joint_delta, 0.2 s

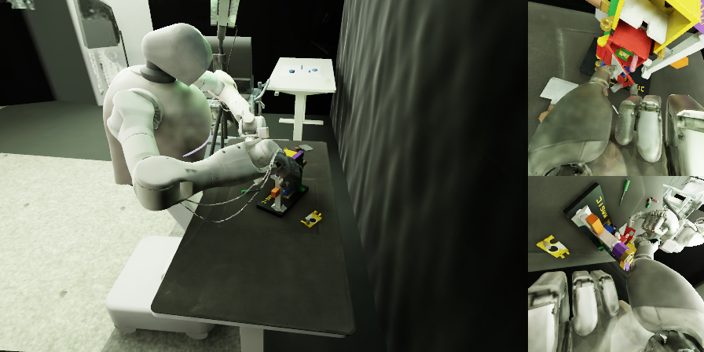R joints 73 -57 19 99 -71 27 -23, 464 -120 200, -22 54 -82, -95 6 29, 94, tips -67 -41 197, -70 -153 196, -28 -79 96, -7 -84 89, 10 -90 78. L joints 60 -54 10 107 124 -36 11, 412 66 118, 80 -47 -38, -59 -74 -32, 41, tips -46 69 196, -45 119 196, -25 77 97, -6 79 93, 13 85 83. Camera 473 -1095 816, -6 84 -53, 100 7 0

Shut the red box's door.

R500500500500500500500501t500500500r500500500 L501505500499504503506503t500500500i500499500m500500500r500500500l500500500
